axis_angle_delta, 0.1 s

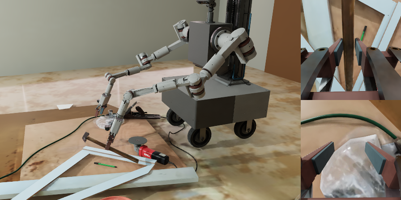R 719 -378 69, 34 -22 -91, -68 -73 -8, 61. L 781 309 163, 36 -13 -92, -31 -95 1, 23. Camera 1020 1682 937, -32 -88 -34, -94 34 0

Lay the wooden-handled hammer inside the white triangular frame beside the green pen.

right position: 0.0 0.0 0.0; gripper: 6.2
left position: 0.7 1.3 -1.1; rotation: 0.30 -0.88 -0.37 1.8; gripper: 0.0
